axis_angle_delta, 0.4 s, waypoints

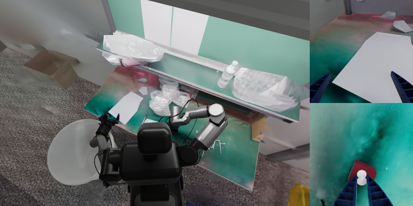R 257 -185 41, 0 0 -100, 100 -8 0, 15. L 432 318 69, 92 -25 -29, -26 -97 0, 102. Camera -128 -29 1233, 48 -2 -88, -6 -100 -2

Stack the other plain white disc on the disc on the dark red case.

right position: 0.0 0.2 -0.6; rotation: -0.34 0.46 -0.82 0.2; gripper: 0.9
